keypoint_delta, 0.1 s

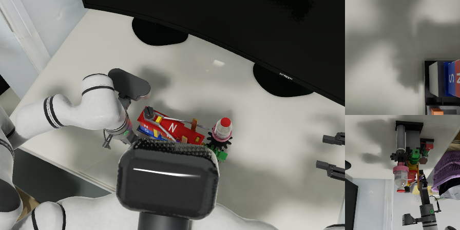R 286 639 222, -87 34 36, -37 5 -93, 46. L -108 884 336, 7 99 12, 89 0 -46, 24. Camera 981, 0 91 42, 100 0 0

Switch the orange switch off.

done
